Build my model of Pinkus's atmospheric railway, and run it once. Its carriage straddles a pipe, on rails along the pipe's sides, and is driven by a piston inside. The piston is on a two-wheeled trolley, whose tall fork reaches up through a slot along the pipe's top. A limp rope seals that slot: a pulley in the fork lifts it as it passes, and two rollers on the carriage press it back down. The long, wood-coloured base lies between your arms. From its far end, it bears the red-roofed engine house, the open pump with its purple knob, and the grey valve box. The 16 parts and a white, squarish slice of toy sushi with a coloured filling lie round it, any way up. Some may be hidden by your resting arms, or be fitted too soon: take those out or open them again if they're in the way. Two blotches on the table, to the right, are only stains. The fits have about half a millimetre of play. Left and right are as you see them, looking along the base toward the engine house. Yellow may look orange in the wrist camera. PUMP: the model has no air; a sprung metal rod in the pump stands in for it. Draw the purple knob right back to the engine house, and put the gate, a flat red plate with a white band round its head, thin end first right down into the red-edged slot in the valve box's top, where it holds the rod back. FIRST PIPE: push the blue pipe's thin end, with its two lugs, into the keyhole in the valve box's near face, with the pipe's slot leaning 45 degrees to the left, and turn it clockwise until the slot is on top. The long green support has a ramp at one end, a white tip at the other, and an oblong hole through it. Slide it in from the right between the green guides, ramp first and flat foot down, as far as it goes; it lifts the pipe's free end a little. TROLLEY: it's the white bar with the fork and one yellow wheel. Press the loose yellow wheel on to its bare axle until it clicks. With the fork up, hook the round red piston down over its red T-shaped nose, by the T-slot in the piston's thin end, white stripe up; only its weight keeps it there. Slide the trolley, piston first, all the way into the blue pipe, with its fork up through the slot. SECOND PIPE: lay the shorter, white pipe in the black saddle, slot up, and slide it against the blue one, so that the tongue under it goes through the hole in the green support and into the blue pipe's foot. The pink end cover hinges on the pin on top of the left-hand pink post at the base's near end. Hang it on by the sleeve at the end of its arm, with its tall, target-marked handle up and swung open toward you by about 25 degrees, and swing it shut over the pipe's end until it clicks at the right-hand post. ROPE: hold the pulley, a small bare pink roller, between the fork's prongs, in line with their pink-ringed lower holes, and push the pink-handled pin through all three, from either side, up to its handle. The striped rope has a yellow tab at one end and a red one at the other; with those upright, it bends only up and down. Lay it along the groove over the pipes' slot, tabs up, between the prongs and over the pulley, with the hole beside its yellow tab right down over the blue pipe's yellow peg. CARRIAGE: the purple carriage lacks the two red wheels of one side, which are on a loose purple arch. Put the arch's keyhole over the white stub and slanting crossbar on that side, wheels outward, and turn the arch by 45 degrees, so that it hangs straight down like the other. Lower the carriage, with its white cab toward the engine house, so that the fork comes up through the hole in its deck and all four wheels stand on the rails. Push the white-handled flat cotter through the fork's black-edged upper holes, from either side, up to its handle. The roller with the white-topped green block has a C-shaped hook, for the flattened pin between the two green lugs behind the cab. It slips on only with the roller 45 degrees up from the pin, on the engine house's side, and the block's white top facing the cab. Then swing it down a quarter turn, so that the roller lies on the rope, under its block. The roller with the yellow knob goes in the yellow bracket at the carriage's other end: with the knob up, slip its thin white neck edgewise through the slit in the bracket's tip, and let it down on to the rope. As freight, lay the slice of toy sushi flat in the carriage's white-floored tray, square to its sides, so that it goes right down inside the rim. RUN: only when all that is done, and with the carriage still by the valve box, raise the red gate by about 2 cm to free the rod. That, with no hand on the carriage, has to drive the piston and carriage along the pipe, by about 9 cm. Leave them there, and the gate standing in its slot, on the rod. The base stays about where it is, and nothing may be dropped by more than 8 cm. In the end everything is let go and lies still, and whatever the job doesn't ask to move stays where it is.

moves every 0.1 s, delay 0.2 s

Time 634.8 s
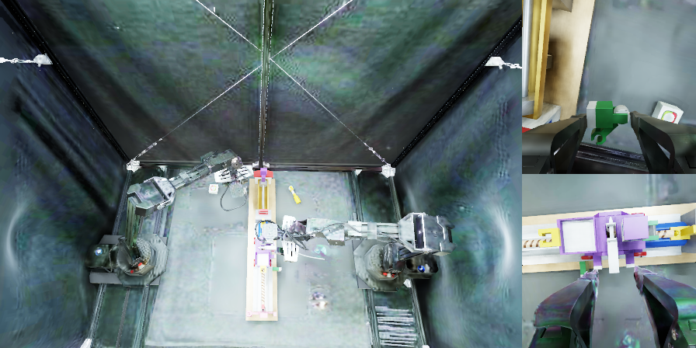C563 R518762311455589497503505600033 L478782379504600493597497522045

R501500494498503504500 L501482489502496498490
R501501493498502504500 L501482490502496498490
R501501494498502504500 L500484491501496498490
R501501494498502503500 L500484491502496499490
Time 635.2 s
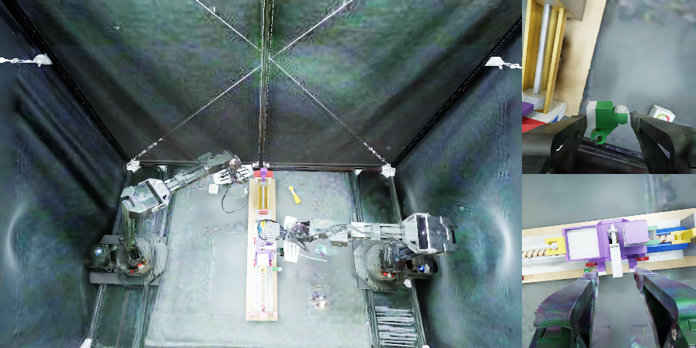C563 R517760310450586497507507600033 L479777376507600496596495528045

R501500493498503503500 L500484491502496499490
R501500493498502504500 L500483490502496498490
R500500493498502505500 L500483490502495498490
R500500494498502504500 L500482491502495498490
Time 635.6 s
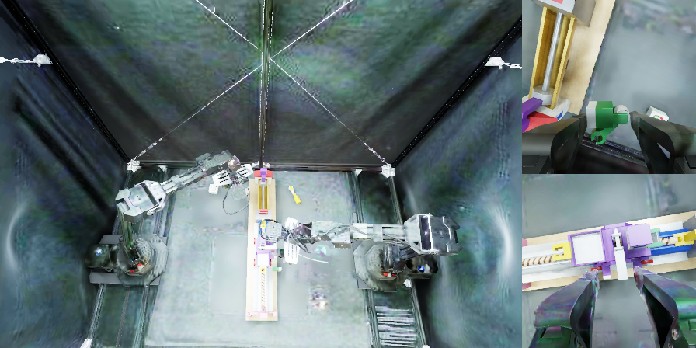C563 R516759308445584497510510599033 L479772374509600498594493533045

R501500494498503504500 L500483490502495498490
R501501493498503504500 L500483490501496498490
R501502494498502503500 L500485491501496499490
R501502494498501503500 L500485491501496499490
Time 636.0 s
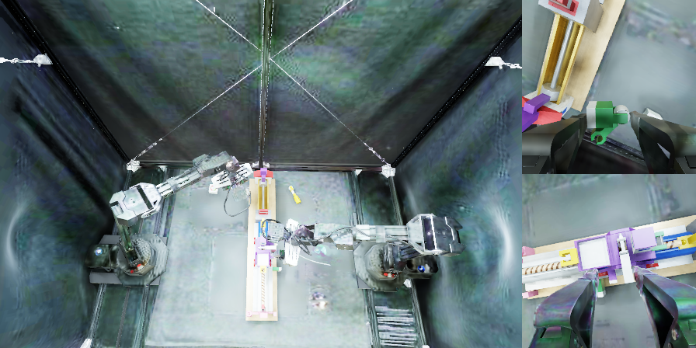C563 R515758307440580497513513598033 L480766371511599500592490539045

R501501495498502504500 L501483491502496498490
R501501494498502504500 L502481491502495497490
R501501493498502504500 L501481491502495498490
R501501493497502504500 L501482492502495498490
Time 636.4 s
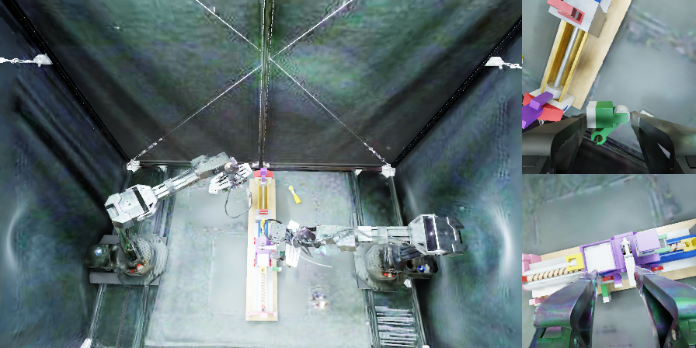C563 R514757306436577497515516598033 L480762368512599502589489544045

R500501493497502504500 L502481492503496498490
R501501494497502504500 L503480492503496497490
R501502494498502503500 L503482493503496497490
R501502494498502503500 L503483492502496497490
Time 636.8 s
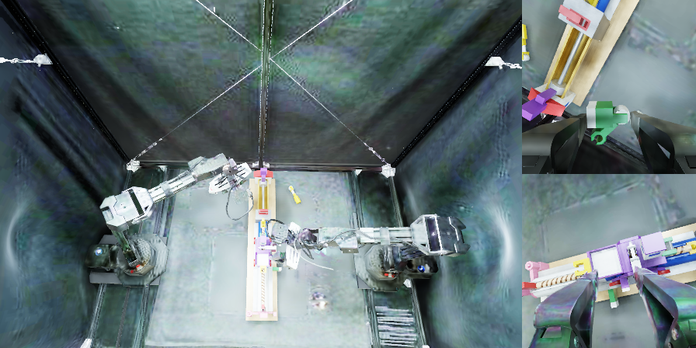C563 R514756304432573497517520596033 L479757365513599504586487549045

R501501493498501503500 L503483491502495497490
R501501494497502504500 L504482489503495497490
R501502494497503504500 L504482488503495497490
R500502494497502504500 L503482489503495497490
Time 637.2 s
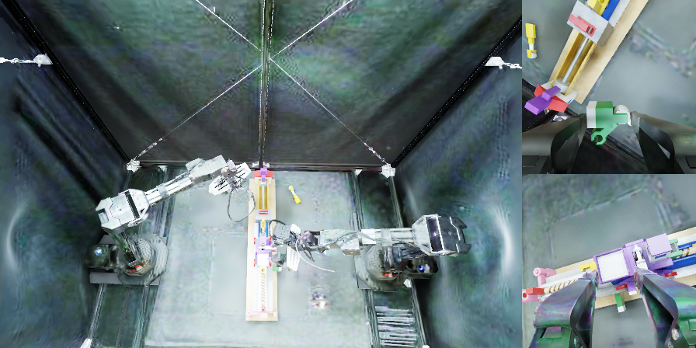C563 R513755303428570497519524595033 L480753362514599506583485554045

R500501493498501504500 L503482489503495497490
R501501494497502504500 L503483490503494497490
R502502495498501502500 L503486492502496497490
R501501495498501503500 L503488491502496497490
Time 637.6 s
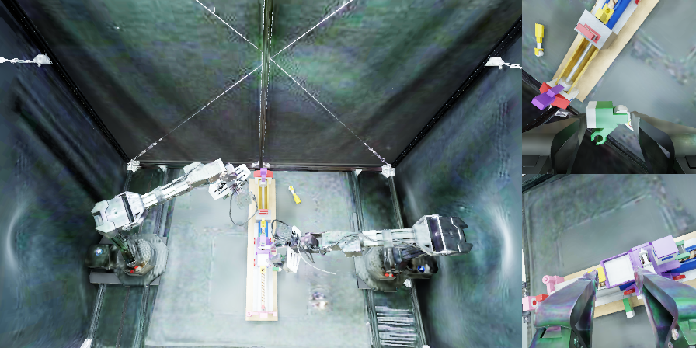C563 R512754301424565497521529594033 L480748358516598510578482559045

R501502495498502503500 L503490488502495498490
R500502493497502504500 L503490485503495497490
R500501493497501504500 L503491483503495497490
R501502493497501504500 L502492484502495498490
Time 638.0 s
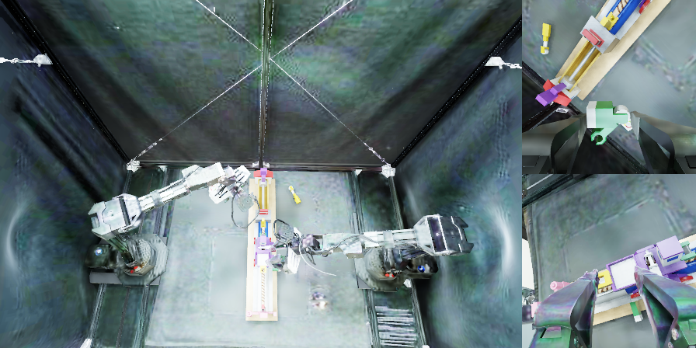C563 R511753300421561497522533592033 L481745355517598513574479564045

R501502494497502504500 L502494484502495498490
R501502493497502504500 L502494484502495498490
R501502495 L502496489502497499490
R501502495500500502500 L501499489502497499490
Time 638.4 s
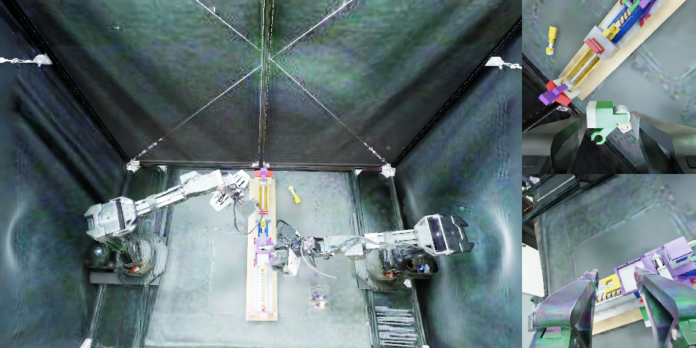C563 R510752298417556497523539589033 L482742349519597516569475568045

R501502495499501502500 L501500486502496499490
R501501494498501503500 L502500483502495498490
R501502494498501503500 L502500482502496498490
R500501494498501504500 L502501483502496498490
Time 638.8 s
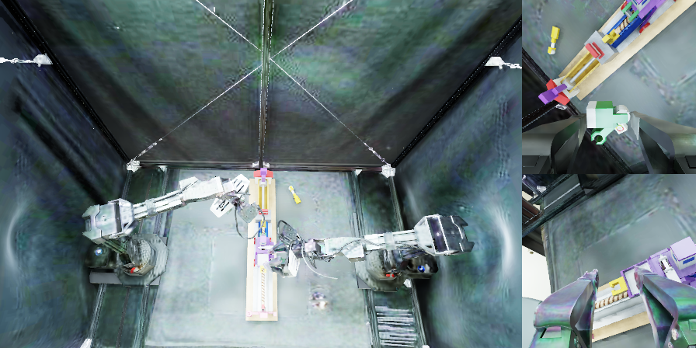C563 R510751297415553497523542588033 L483741345519596519565473571045

R501503493498502503500 L502500484502495498490
R501502493497502503500 L502500484502495498490
R501504494497502502500 L502501485502496499490
R501504494497502502500 L502501485502496499490
